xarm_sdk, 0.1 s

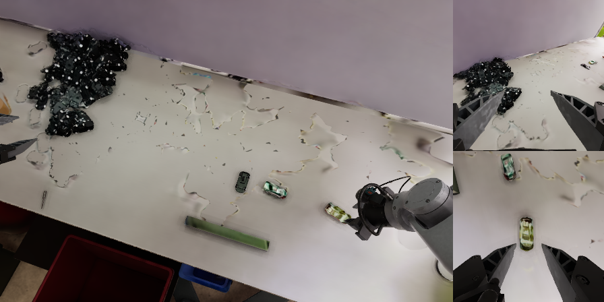R 449 -295 47, 12 32 -94, 93 -36 0, 44. L 360 515 197, 75 -37 -55, -45 -89 -1, 83. Camera 156 -51 848, 41 13 -90, 30 -95 0
right.set_servo_cartesian([448.5, -294.9, 47.1, 179.9, -20.2, 69.1])
right.set_gripper_position(452)
left.set_servo_cartesian([359.6, 515.3, 197.1, -178.8, -56.7, -27.7])
left.set_gripper_position(850)

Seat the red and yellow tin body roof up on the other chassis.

right.set_servo_cartesian([444.0, -287.8, 27.8, 180.1, -19.9, 70.6])
right.set_gripper_position(463)
